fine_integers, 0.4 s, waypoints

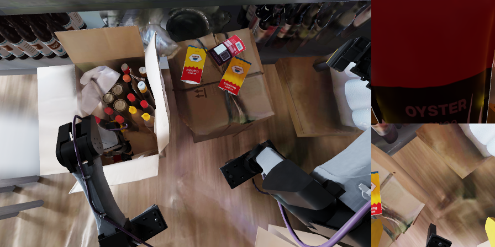R 89 -460 640, 20 -41 -89, -90 -43 -1, 93. L 311 177 52, -7 -6 -100, 95 -31 -5, 86. Camera 97 -30 1026, 20 -10 -97, -49 -87 -1
8863,-45977,63992,23924,-15179,5920,9300,31140,17678,5162,25301,18478,-1351,8572

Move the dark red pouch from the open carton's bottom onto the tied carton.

8874,-45982,63988,23927,-15186,5928,9300,31792,17563,5011,25104,18488,-1001,7440
